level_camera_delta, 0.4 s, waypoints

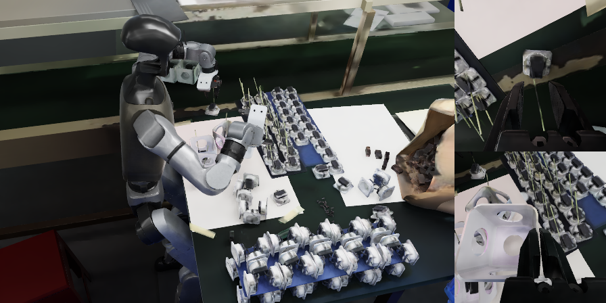R 91 795 910, 15 66 73, 97 3 -22, 2. L -55 865 1218, 9 99 -5, -97 10 21, 29. Camera 933, 0 69 73, 100 -1 0

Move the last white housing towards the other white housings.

R505544503502500497498 L500500500500500500499
